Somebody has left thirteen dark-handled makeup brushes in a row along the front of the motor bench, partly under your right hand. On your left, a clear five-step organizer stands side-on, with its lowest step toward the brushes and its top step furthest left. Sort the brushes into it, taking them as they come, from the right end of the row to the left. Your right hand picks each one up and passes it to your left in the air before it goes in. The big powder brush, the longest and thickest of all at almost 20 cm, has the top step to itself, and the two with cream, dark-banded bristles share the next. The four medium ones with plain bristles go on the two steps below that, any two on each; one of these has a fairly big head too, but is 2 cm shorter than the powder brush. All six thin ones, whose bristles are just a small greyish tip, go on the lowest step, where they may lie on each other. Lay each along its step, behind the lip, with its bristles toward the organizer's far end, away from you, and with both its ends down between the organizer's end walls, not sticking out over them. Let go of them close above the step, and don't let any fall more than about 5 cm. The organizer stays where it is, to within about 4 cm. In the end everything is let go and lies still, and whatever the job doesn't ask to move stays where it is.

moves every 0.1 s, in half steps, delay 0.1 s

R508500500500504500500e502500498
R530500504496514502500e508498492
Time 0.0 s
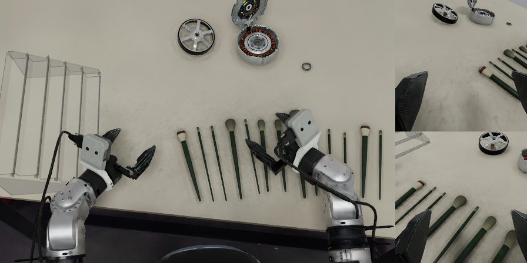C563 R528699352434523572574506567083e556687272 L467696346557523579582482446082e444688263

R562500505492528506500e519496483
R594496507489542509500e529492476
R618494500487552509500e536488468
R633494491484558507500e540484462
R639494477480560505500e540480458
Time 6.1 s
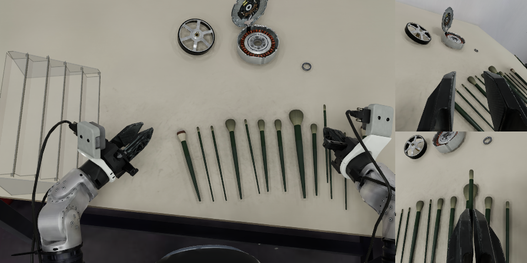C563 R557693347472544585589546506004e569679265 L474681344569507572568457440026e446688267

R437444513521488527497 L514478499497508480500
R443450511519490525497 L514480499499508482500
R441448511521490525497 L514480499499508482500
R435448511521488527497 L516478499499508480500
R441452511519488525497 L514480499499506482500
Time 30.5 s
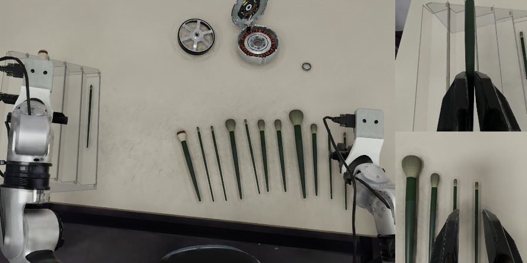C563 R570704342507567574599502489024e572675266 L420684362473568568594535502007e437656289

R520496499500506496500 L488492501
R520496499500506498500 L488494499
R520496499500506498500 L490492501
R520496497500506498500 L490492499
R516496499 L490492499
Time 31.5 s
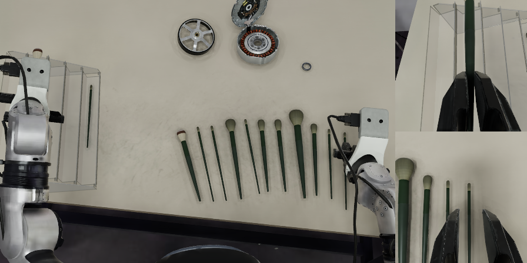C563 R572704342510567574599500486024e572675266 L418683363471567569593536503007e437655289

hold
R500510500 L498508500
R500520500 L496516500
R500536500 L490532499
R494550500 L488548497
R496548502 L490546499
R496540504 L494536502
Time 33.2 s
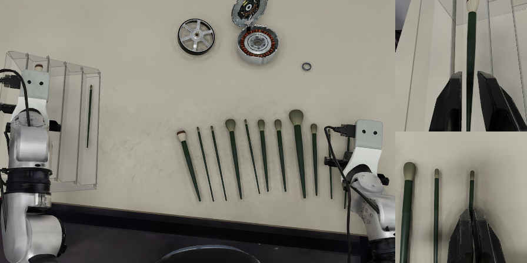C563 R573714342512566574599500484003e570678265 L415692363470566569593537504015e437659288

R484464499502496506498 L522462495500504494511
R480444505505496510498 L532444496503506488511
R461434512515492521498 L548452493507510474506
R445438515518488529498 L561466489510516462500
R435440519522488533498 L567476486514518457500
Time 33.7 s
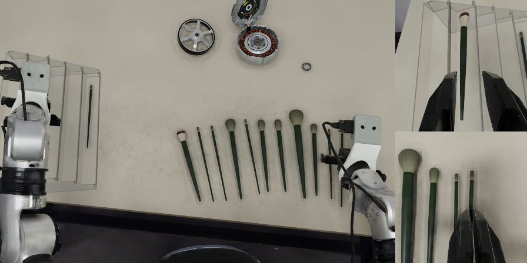C563 R568707342503565576599508489003e570678265 L421684361478567571596530501025e436657287

R431444516522486535498 L567478484514518455500
R431444516522486535498 L569474486514520455500
R433440516522486535498 L565470485514518455500
R433440516522486535498 L565472485514518455500
R431438516524484537498 L567474484514518455500
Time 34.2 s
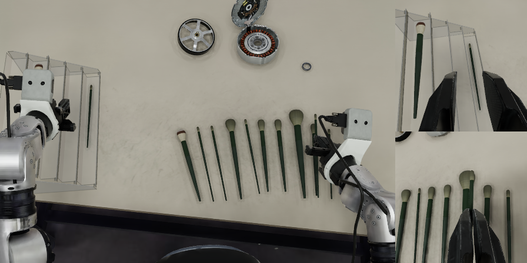C563 R553698345480552583594533502003e568680265 L434681358508562578599499490025e433662283

R431438516524484537498 L569472484516520455500
R433438516524486535498 L567470484516520455500
R433436514524486535498 L565470483514520455500
R433438514522486535498 L565468483516520455500
R431440512522484535498 L563470481516520455500
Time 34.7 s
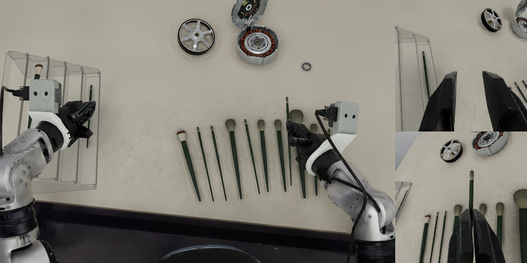C563 R538687348460531586582555518003e563684267 L448677355537547580592470475025e433669279

R429442512522484535498 L563468481516520455500
R429444512520484535498 L563466481516518455500
R431446512520484535498 L563468479514518455500
R431448512520484533498 L561468479514520455500
R433448510520484533498 L559468479516520455500
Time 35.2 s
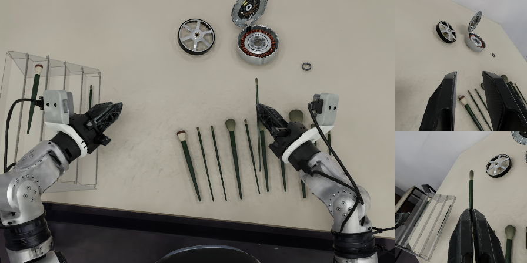C563 R523676351445505583561570536003e556687272 L462673351559524577574446460025e438676277

R431448510520484533498 L559470479516520455500
R431450510520484533498 L561470479514518455500
R431450510520486533498 L559470479514518457500
R437454509518486529498 L553474479514518461500
R454466506515490521498 L537480484512514471500
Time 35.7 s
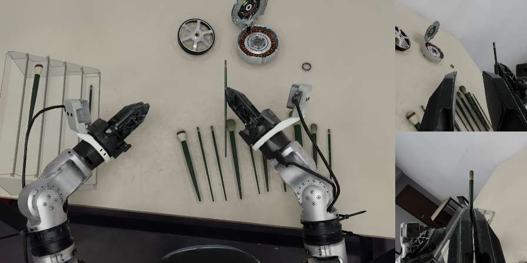C563 R508666354439478576537577552003e547689277 L476668348572495569547431446025e445683275

R460470504513490517498 L535484486507512474500
R462472504511492515498 L531490488505510478500
R462472502511492515498 L529490486505510478500
R468476500509492513498 L525492487505510482500
R470478500507492510498 L523494489503508484500
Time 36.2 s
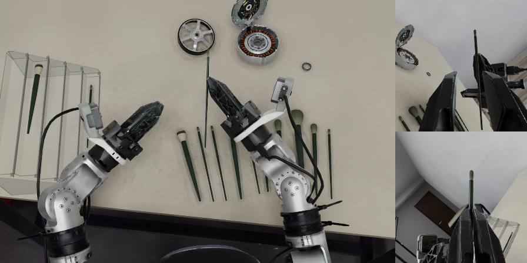C563 R501661355439465571524577559003e541688280 L482665346574478564532428439025e449686274

R476482499506494506498 L517496491503508490500
R476482497506494504498 L515496491503506490500
R476480497508494506498 L517498491503506490500
R474478497508494506498 L517496491503506488500
R474480499508494506498 L519496491503508490500
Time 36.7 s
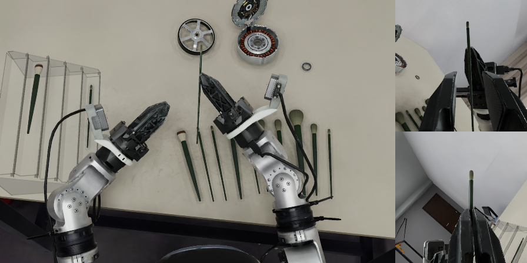C563 R498659356439460569519576562003e538688282 L485664345574471561524427436025e451687274

R478484497506494504498 L512498493500506492500
R482486495504496502498 L510500495500504496500
R484488493 L506500494
R486488493 L506500494
R486486493504496500498 L506500494
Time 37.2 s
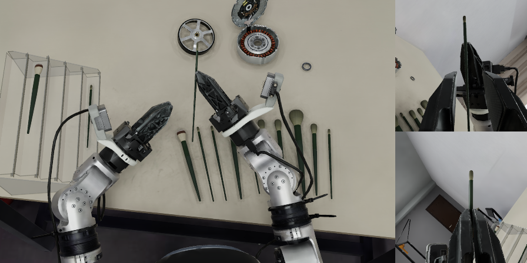C563 R497658357440458568517576563003e537687282 L486664345574469560522427435025e452687274

R486488493504496500498 L506500494
R490490495 L504500494
R494492498 L504498496
R496494498 L502498496
R498496500
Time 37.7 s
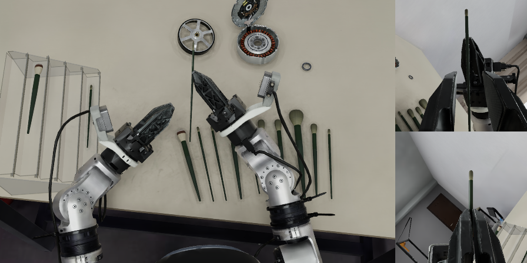C563 R495657356439457566516575564003e537687283 L487664344575469559520427435025e452687274

hold
hold
hold
hold
L510502503
L518504503
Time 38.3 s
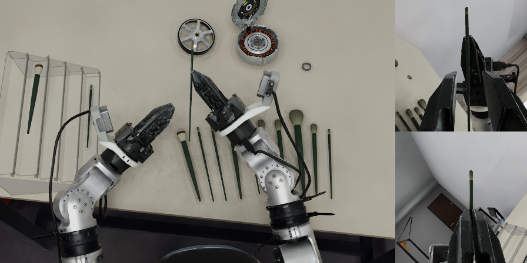C563 R495656356439456566516575564003e537687283 L487664344575468558520427435025e453687274

L536508504
L550512507
L546512506
L534512508
L518508505500498504475
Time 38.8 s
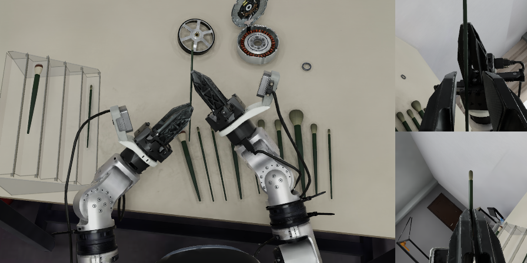C563 R495656356439457566516575564003e537687283 L495665345574467558519427434025e457688274

L510506505498500502475
L504504502500500502488
L504502500
L504500500
L504500500
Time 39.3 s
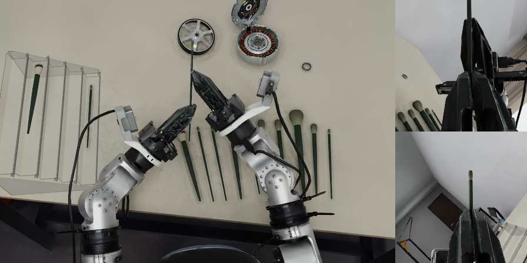C563 R495656356439456566515575564003e537687283 L496666345574468559520427435003e458689274

R502500500500500500523 L504500500
R500500500500500500523
R500500498500500500516
hold
hold
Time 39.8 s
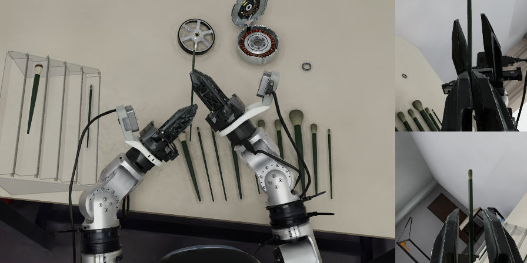C563 R495656356439457566516575564025e537687283 L497666345575468558520427435003e458688274

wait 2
R510500499 L490498499
R520500497 L480498499
R538508496496502494500 L462502498496496508498
R552514495493506488500 L450506499493492516498
R556524493489510479500 L450516499491486526498
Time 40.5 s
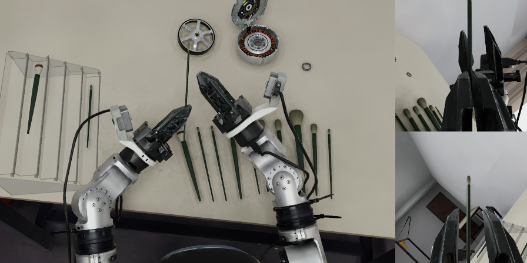C563 R499658355438459567518575563025e540687282 L493666345575472560523427436003e456688274

R555530491485512473500 L454526502488484531498
R557534491484514469500 L456532502488482535498
R557536491484514469500 L454532504486482537498
R556536493484514469500 L454534502486480537498
R556538493484514469500 L454534502486480537498
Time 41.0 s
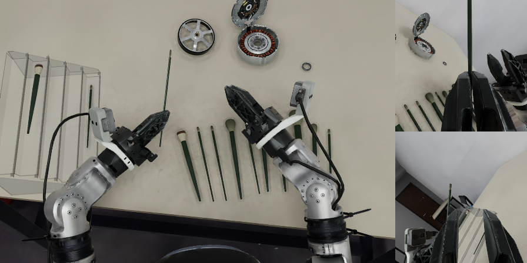C563 R511666353438482576541576551025e550688277 L483672346571498570550432447003e449687273

R558538493484516469500 L454532502488482537498
R560538493484516469500 L452534503486482537498
R562536493484516469500 L452534503486480537498
R562538493482516469500 L452530505488480539498
R562538493482516469500 L450530505488480539498
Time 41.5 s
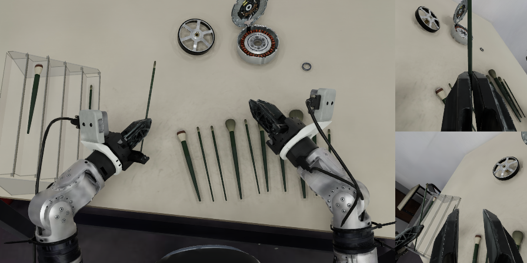C563 R523675351444508583564568537025e558686273 L474680346559525577574445461003e445685273

R564540493482516467500 L448532505488480541498
R566540494484518467500 L450534503486480539498
R566540494484518467500 L448532503488480541498
R568538494484518467500 L448532505488480541498
R570538494484518467500 L446534505488480541498
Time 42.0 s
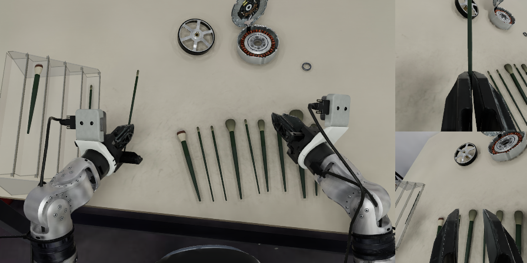C563 R535684349458532585582553521025e564683270 L465687347538547580591467476003e443683274

R571540492482520467500 L446534503486478541498
R572540494482520465500 L444534503486478541498
R572540494484520465500 L444534503486478541498e486484507
R575542492482518465500 L444536503486478541498e484484505
R575544492482518465500 L448532503486480537498
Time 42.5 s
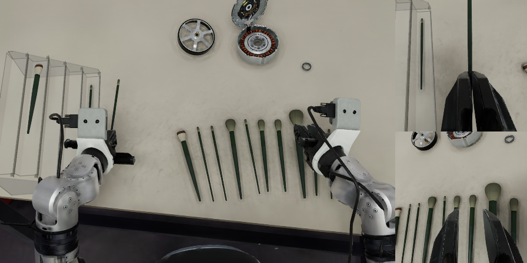C563 R547692347477550583594533507025e567680269 L454694348509562578600497492003e442680277

R571540492482518467500 L458528504488482533498
R554528495487516475500 L460520502493486526498
R548520497491514479500 L462518500493486524498
R546516498493512482500 L466514500495488520498
R546516498493512482500 L468510502495488520498
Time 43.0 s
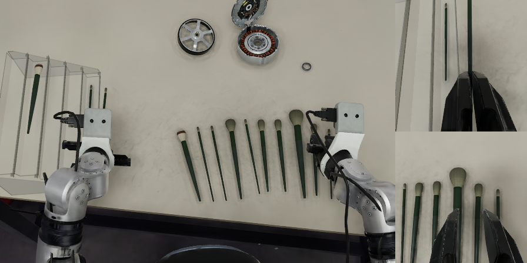C563 R556700345494562578599515496025e569678269 L449699348489568573599517499003e442679279

R542512498495510484500 L472508502497490516498
R538510498495510486500 L474506503497490514498e490488503
R532504500497508490500 L478504501499492510498e486488501
R530504500497508490500 L484504501498492506498
R532504500499508490500 L486504501498492506498
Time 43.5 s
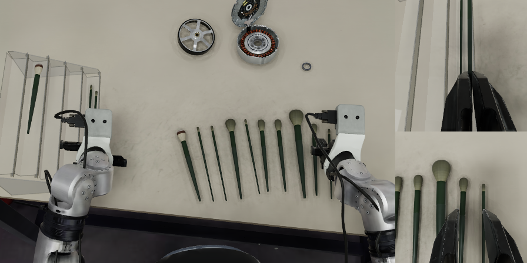C563 R560703344501566575600506493025e569677269 L445701348478568570596528503003e441677280

R534506500497510488500 L480504503497492510498
R532502500499510490500 L482502501500494508498
R528500500498508494500 L484498501502494506498
R522498501500506496500 L486494503502494502498
R522498501500506496500 L486496501
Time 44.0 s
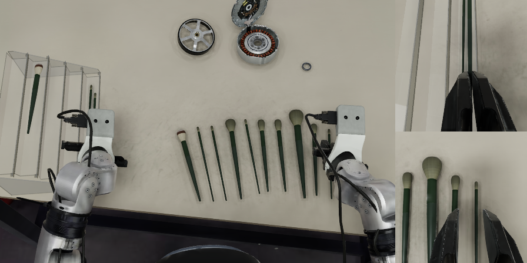C563 R562704344505567574600502491025e569677269 L444702348474569568595532504003e442677280

R520496501502506496500 L488496501
R520494501502506498500 L488496501
R516494501 L488496501
R512496501 L492498500
R508498500 L494498500
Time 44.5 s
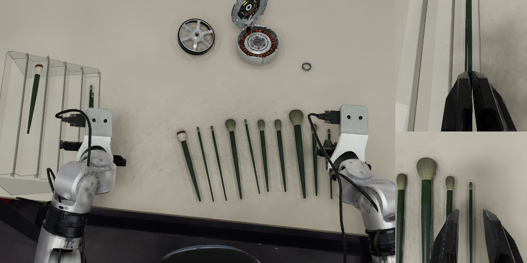C563 R564704344507567574599500490025e570677269 L443702348473568568595532506003e442677280

R504500500 L496498500
hold
hold
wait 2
R500508500 L498508500
R500518500 L496516500
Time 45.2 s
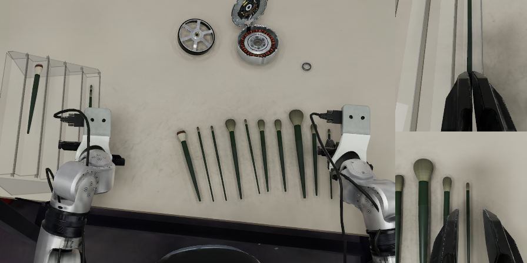C563 R565704344508567574599500489025e569677269 L442702348473568568595532506003e441677280

R498536500 L494532502
R492552500 L492546502
R494550500 L490542501
R496542502 L492534502
R496528500 L496524500
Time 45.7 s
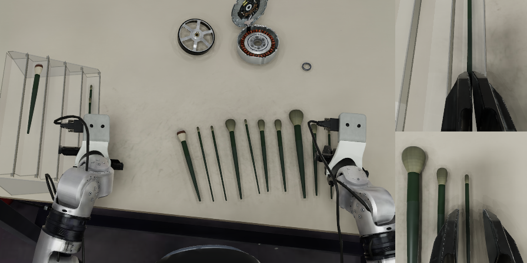C563 R565711344509566574599500488025e568679268 L440708348472568568595532507003e440678278

R494522500 L496518500
R494512500498498500475 L498512498500500500514
R492508500498498500475 L498508498500498500508
R492508498498498500488 L500506498
R490506497 L502504498
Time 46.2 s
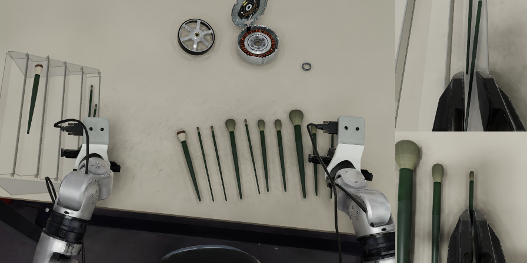C563 R566714344510566575599500487004e568680267 L439711349472568568595532507011e440678277

R490506497
R490506497 L502504500
R490496497 L506490500
R492484498 L508476498
R484464499502496506497 L520454499502504494515
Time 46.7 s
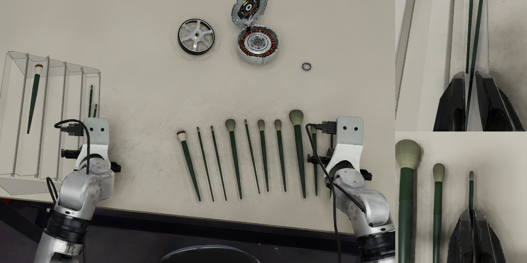C563 R565714344510566574599499488004e568680267 L439711348471568567594533508011e441678277

R480444505505494512497 L530438502505508488515
R465434512515492523497 L538442500509512476509
R451438513518488529497 L542452498512516467500
R443442513520488533497 L546460498514520459500
R439444513520486535497 L544462496512520459500
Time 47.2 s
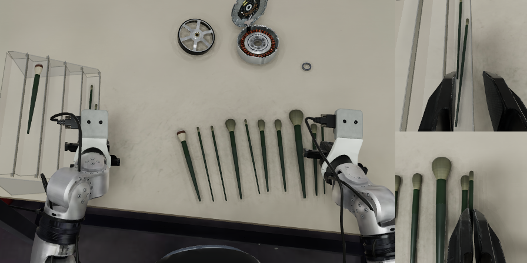C563 R558705345497563578599512495004e568679268 L445700348485567573598519503025e440678278

R439442513522488537497 L546462496514520457500
R439442513522488537497 L546460496514520457500
R441442513522486537497 L546460496516520457500
R441442513522486535497 L546458496516520457500
R441440513522486537497 L544458496516520457500
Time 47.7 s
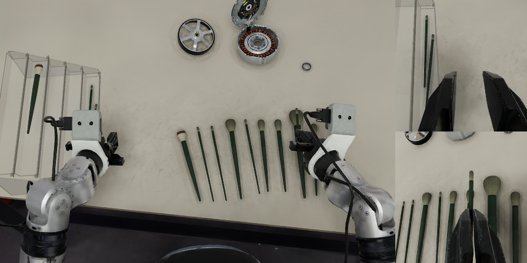C563 R544696347474548583592537508004e566682268 L454693347515559579599488490025e437678274

R439438513522486537497 L542456496516520459500
R441438513522486537497 L542456496514520459500
R439440513522486535497 L542456494514520459500
R441440511522486535497 L542458494514520457500
R439442511522486535497 L542462494514518457500
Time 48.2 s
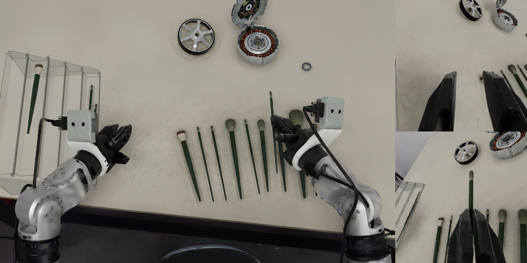C563 R531685350455526585578558524004e561685270 L463685347542542580589462473025e436680271

R439446511520486535497 L542460494514518457500
R439448511520486535497 L542458494514520457500
R441448511518486535497 L540458494514520457500
R441448509518486533497 L540460492512520457500
R441448509520486533497 L538460492512520455500
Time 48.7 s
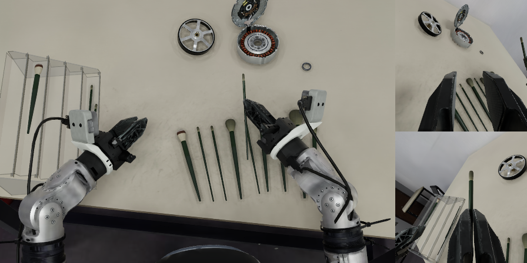C563 R517674352442500582556572540004e553688274 L472677346562517576569441457025e439682270

R441450509520486533497 L538460492514520455500
R439450509520486533497 L538460492514520457500
R444454507518486531497 L534464492512518463500
R460468504513490521497 L526476493508514472500
R466472504511492517497 L524474493507512476500
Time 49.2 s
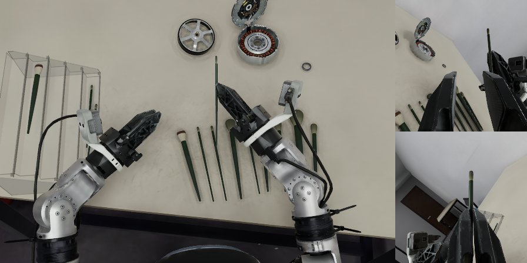C563 R505664355438474574533577555004e545689278 L480670345572490568543429444025e443685271

R468472502511492515497 L524474493509512478500
R466472500511492515497 L524476493507512478500
R472478500509494513497 L520480495507510482500
R474480499507494510497 L518482495505508486500
R480484499506496506497 L514484495505508490500
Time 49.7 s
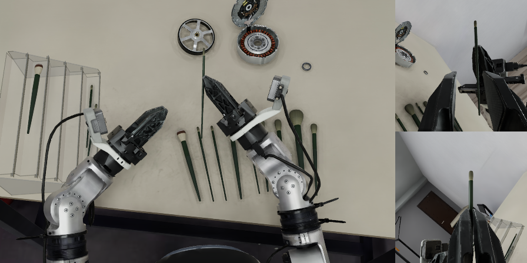C563 R499660356439463570523577560004e540688281 L483667345574477563530427439025e446686272

R480484497506494506497 L514486495505508490500
R480482497508494508497 L514486495505508488500
R478480499508494508497 L516484495505508488500
R478482499506494506497 L516486495505508490500
R482484497504496504497 L512488495502506494500
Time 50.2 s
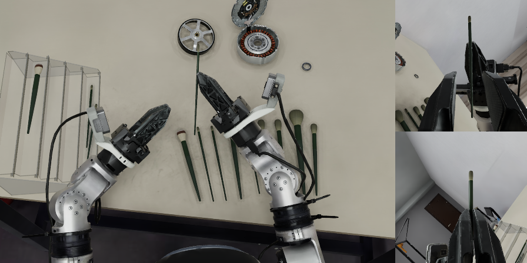C563 R497658356439458568517576563004e538688282 L485665345574471561523426436025e448686272

R486488495 L510492495502504496500
R488488495 L508492494
R488490495 L508492494
R488490493 L508494494
R488490493 L506494496
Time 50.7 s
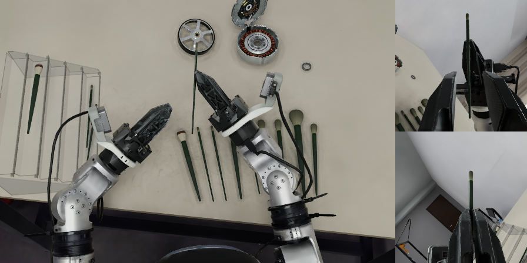C563 R496658357440457567516576563004e537687283 L486665344574469560522427436025e448686273

R492490496 L504494496
R494492498 L502494498
R498496498
hold
hold
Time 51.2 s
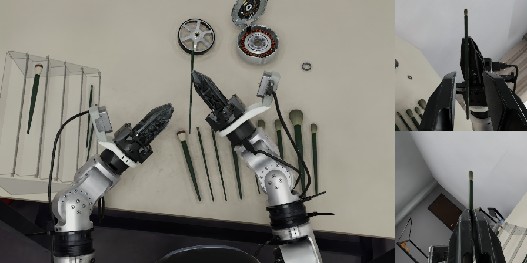C563 R495657356439456566515575564004e537687283 L486664344574468559520427435025e448686273

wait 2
L510502501
L520504503
L538508504
L550512507
L546512504
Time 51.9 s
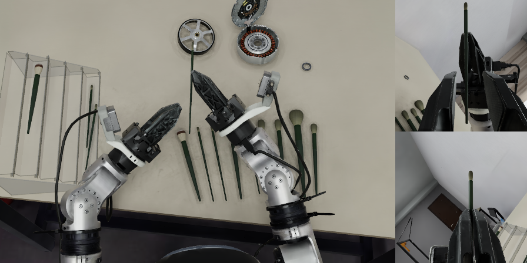C563 R495656356439456566515575564004e537687283 L491664344574467558519426435025e450687273

L536510504
L520508503500498504474
L510504503500500502474
L502504502500500502488
hold
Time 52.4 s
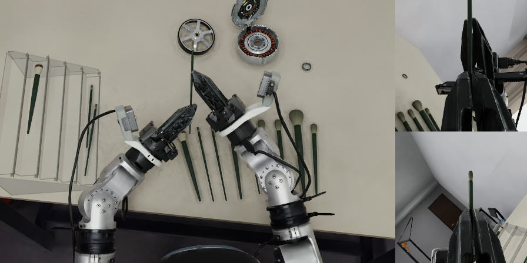C563 R495656356439456566515575564004e537687283 L496665345574468559520426435003e454688274

hold
hold
R498500500500500500517
R498500500500500500517
R500500500500500500512
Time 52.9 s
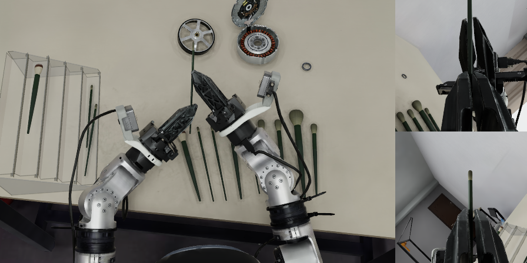C563 R495656356439456566515575564012e537687283 L497665345574468559519427435003e454688274

hold
hold
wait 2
R510500499 L490500499
R520500499 L478498497
R536504496496502494500 L462502500497496510498
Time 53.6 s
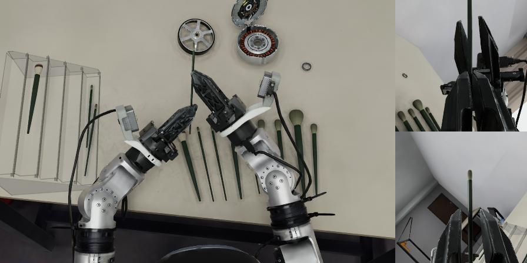C563 R496657356439457566516575564019e538687282 L496666345575469559520427435003e453687274

R550508495495506488500 L452506503495492516497
R552520493489510479500 L451518509491486528498
R548528493487512473500 L455526512486482531498
R546532492486512469500 L457530514486482535498
R548534495486512469500 L457530514486482535498
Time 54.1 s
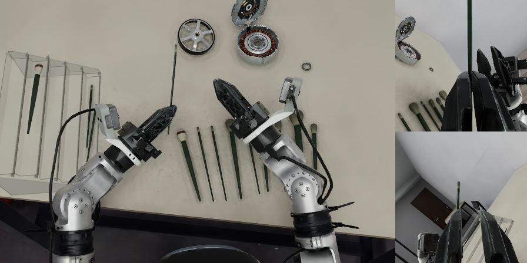C563 R506662354437471572531576557019e545688279 L487669347574487566540429442003e447685273

R550534495484514469500 L455532514486482537497
R550534495484514469500 L457528516488480537498
R552534495484514469500 L455528516488480539497
R552536497484514469500 L453528517488480539498
R554536497484516469500 L453530515488480539498
